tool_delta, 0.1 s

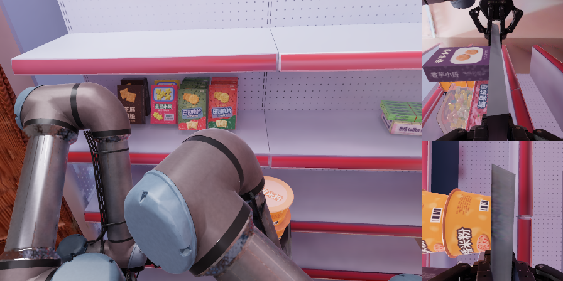R 85 732 474, 10 -3 99, 1 100 3, 23. L -140 732 543, 93 -2 37, 1 100 3, 23. Camera 790, -3 55 84, 100 5 0

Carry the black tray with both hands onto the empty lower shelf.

R493508519500498499477 L484508500500496500477
